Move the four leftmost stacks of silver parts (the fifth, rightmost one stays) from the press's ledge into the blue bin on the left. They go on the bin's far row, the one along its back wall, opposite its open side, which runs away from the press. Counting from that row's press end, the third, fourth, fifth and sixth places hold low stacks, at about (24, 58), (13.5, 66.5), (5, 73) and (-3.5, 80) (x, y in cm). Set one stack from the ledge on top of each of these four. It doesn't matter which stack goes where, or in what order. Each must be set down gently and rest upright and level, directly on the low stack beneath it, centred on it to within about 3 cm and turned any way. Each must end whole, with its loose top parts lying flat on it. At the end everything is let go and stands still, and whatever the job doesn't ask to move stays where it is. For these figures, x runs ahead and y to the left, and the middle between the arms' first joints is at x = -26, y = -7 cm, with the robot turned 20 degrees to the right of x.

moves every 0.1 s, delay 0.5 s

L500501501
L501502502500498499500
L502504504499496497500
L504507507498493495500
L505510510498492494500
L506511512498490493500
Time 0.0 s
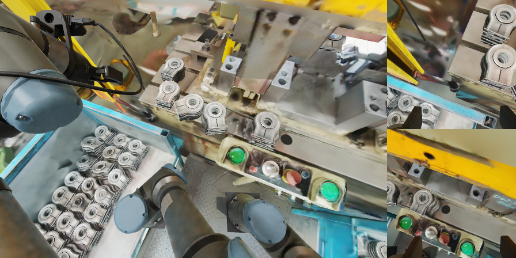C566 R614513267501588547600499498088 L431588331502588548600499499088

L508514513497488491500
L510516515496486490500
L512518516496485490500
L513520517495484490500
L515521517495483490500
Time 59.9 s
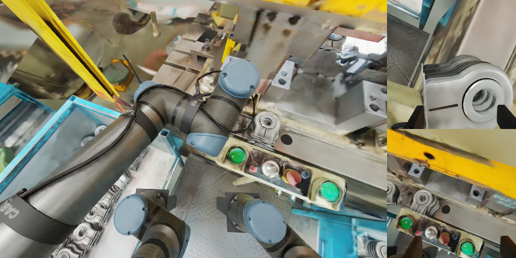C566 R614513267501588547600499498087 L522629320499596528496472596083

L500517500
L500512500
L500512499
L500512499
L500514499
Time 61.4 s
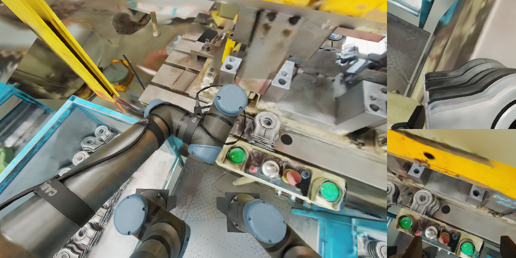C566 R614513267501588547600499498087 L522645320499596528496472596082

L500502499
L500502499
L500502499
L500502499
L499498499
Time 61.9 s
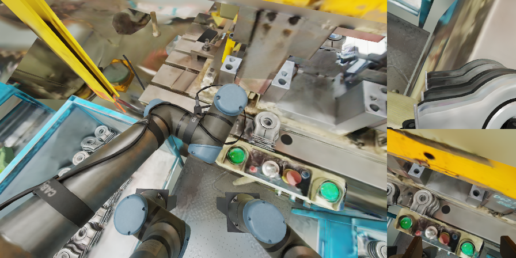C566 R614513267501588547600499498087 L522645320499596528496472596069

L499495498
L498490495
L498486494
L497483493
L497484492
L498487495
L500492497
L501496501
L501497501
L501497501
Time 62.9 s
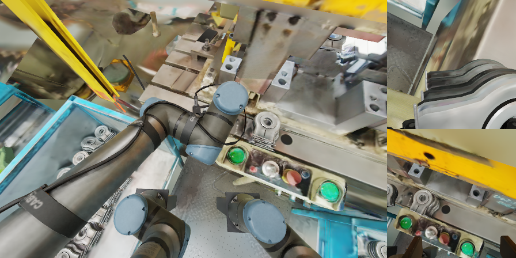C566 R614513267501588547600499498087 L520641317499596527496473596069

L501497501
L500498501
hold
hold
hold
hold
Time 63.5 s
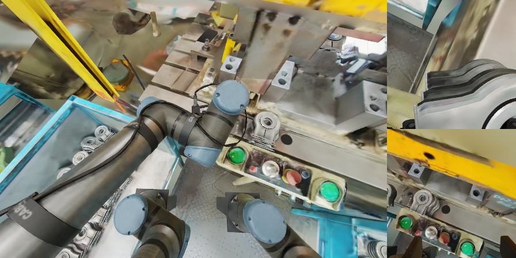C566 R614513267501588547600499498087 L520639316499596527496473596069

L496500501500499500490
L485499505500497500490
L467499509500494500490
L449499511500491500490
L436499510499489500490
L425500508499487500490
L418502503499485500490
L414504496500483500490
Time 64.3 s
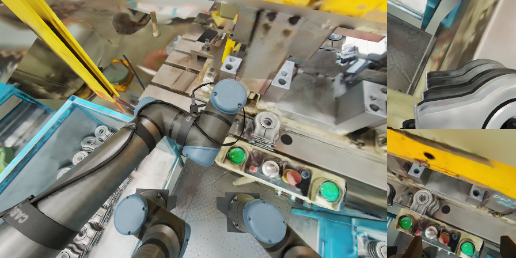C566 R614513267501588547600499498087 L517638318498596528494472596069

L415506489499482500490
L418509482499482500490
L424513477499482500490
L431515472500482500490
L439516470500483500490
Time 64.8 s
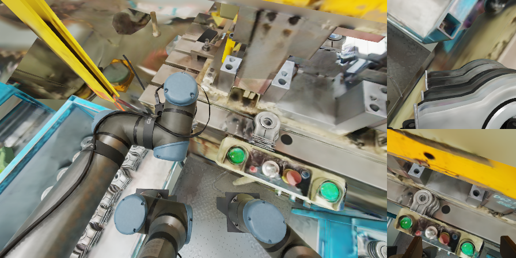C566 R614513267501588547600499498087 L485638321493596527475473593069

L448517470500484500490
L457517472500486500490
L465516475501487500490
L473514479501489500490
L481511485500492500490
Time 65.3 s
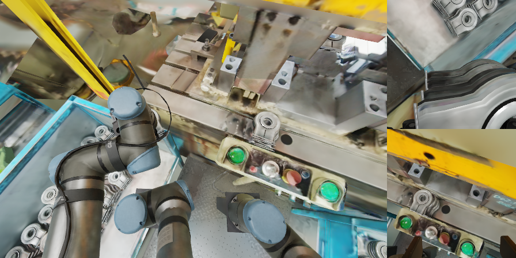C566 R614513267501588547600499498087 L450642312486596523450473582069

L490508491499495499490
L496504496
L500502498
hold
hold
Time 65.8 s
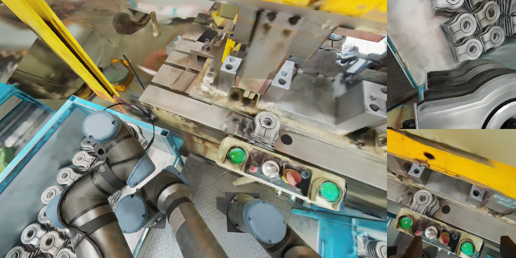C566 R614513267501588547600499498087 L432649300480596521434472569069

hold
hold
L498501501
L490499504
L477498509500498500490
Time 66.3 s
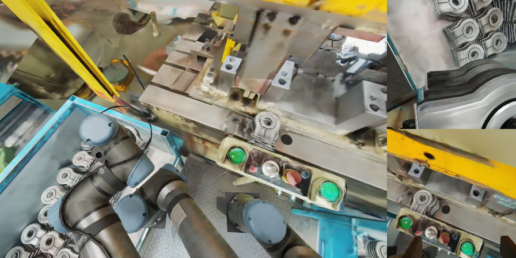C566 R614513267501588547600499498087 L430650299480596519432472568069

L462496513500497500490
L447496514499496500490
L433497513499496500490
L420501510499494500490
L408506505500494499490
L398511495500493499490
L388518483500493499490
L384526469499492500490
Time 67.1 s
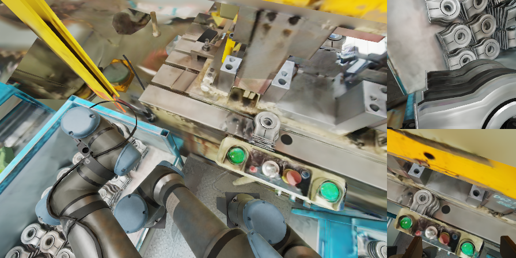C566 R614513267501588547600499498087 L416649303480596518429473565069

L382535454500492500490
L385543438500492500490
L391551423501493500490
L402557412500493500490
L416562403501493500490
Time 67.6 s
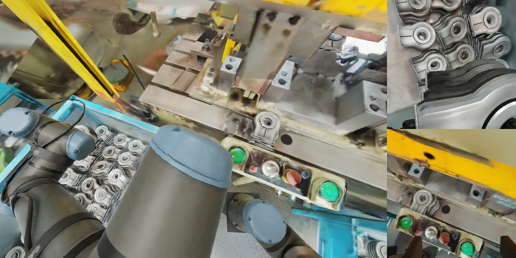C566 R614513267501588547600499498087 L371654301480597515422475558069

L431565399501492501490
L446566398501493501490
L461564403500494501490
L473560412500495501490
L484554423500495501490
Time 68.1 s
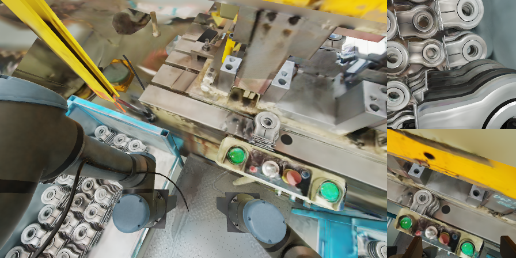C566 R614513267501588547600499498087 L322676268478597513416475548069

L491545437501496501490
L496534453500497501490
L498520472
L500509488
L500502497
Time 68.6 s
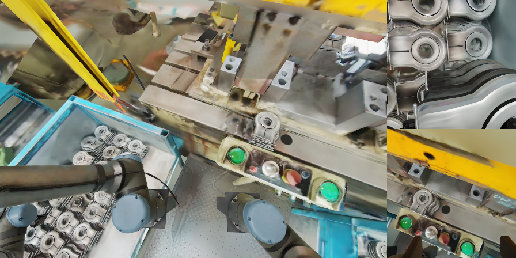C566 R614513267501588547600499498087 L302705225475596511412473539069

hold
hold
hold
hold
L496504502
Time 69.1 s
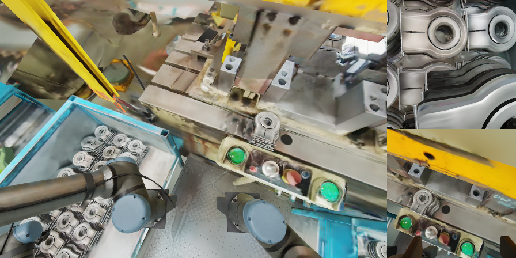C566 R614513267501588547600499498087 L301716209474596510411472536069

L492508503
L488511505
L488511505
L488511505
L489511504
L489511504
L489511505
L488511505
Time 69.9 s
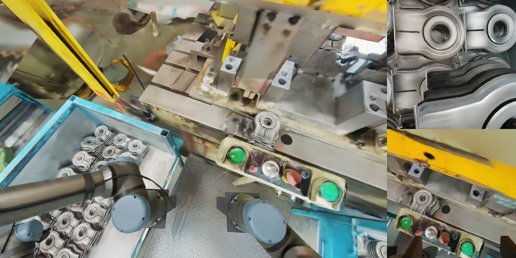C566 R614513267501588547600499498087 L298719210474596510411472536069

L488511505
L488511504
L489511505
L489511505
L488511505
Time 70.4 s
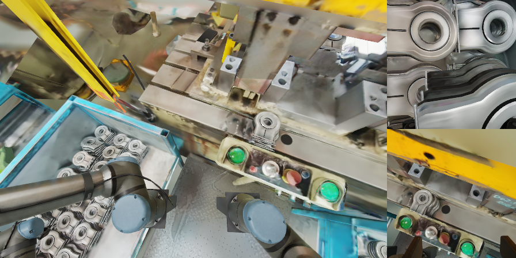C566 R614513267501588547600499498087 L293724212474596510411472536069

L488511504
L488511505
L489511505
L488511505
L491511503
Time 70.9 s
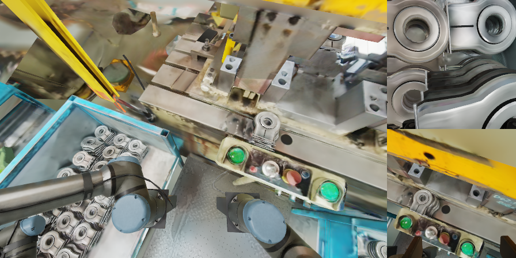C566 R614513267501588547600499498087 L288729214474596510411472536069

L494510502
L498508501
L498506501
L499504501
hold
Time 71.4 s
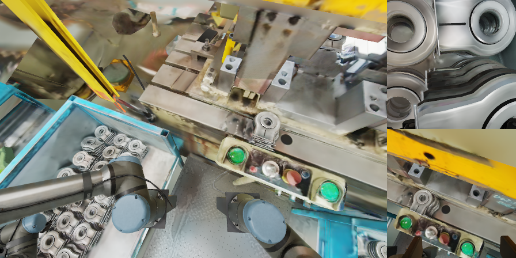C566 R614513267501588547600499498087 L283735216474596510411472536069

L500501501501500499514
L501501501501500499514
L501501501500500499514
L501501500500500500507
hold
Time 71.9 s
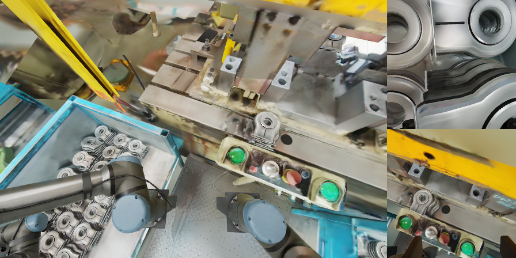C566 R614513267501588547600499498087 L282737216474596510411472536069

hold
hold
hold
hold
hold
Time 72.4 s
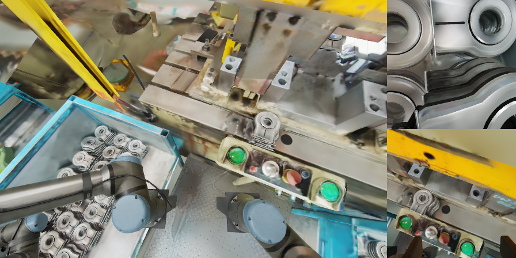C566 R614513267501588547600499498087 L282738216474596510411472536083

hold
L501495499498500496500
L502490499497500493500
L498488500495500489500
L495490502495500489500
L495488501496500492500
L498484500
L499481500
L499481500
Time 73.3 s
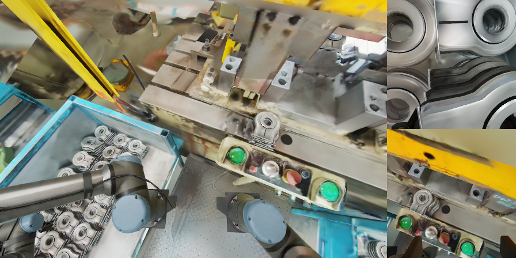C566 R614513267501588547600499498087 L283736216481598509409479536083

L499481500
L500481500
L500482500
L500482500
L499487500
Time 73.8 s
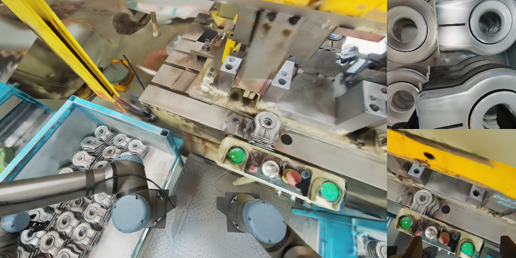C566 R614513267501588547600499498087 L282731216489599505408488537083

L499492500
L499497500
L499497500
L499498500
hold
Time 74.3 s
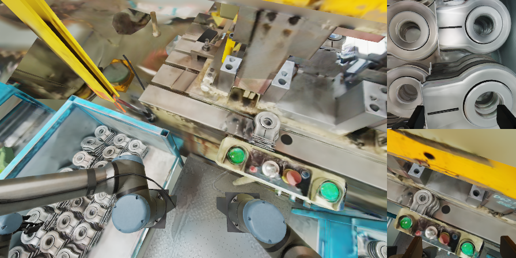C566 R614513267501588547600499498087 L282723216489599505408488537083

hold
hold
L501493501
L506477504500500501500
L515454509501500502500
L525434515501500503500
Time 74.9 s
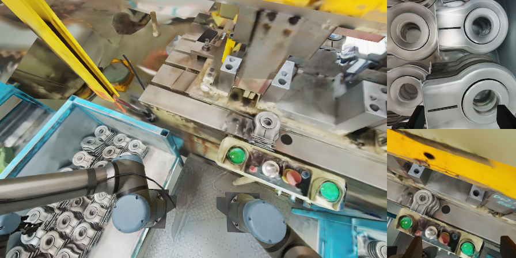C566 R614513267501588547600499498087 L282722216489599505408488537083

L535421520502500504500
L546416524502500504500
L555417528502500504500
L561424529501500504500
L563435530501500504500
L561448530502500504500
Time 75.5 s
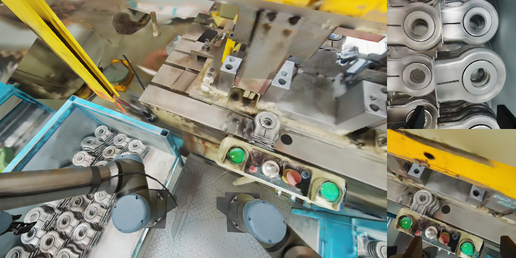C566 R614513267501588547600499498087 L288705220486599506408485537083

L554461526502500503500
L543474520
L527486512
L512495506
L503500502
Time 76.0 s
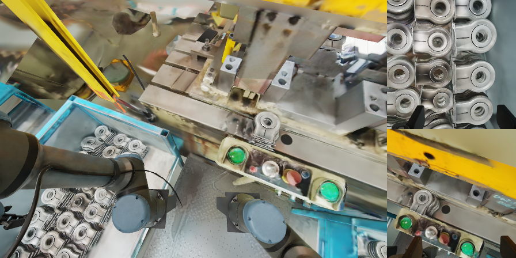C566 R614513267501588547600499498087 L314670233480598508409479536083

hold
hold
hold
hold
hold
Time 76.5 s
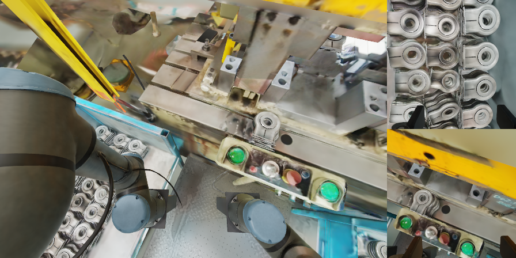C566 R614513267501588547600499498087 L328661239478597509410476536083

hold
hold
hold
hold
hold
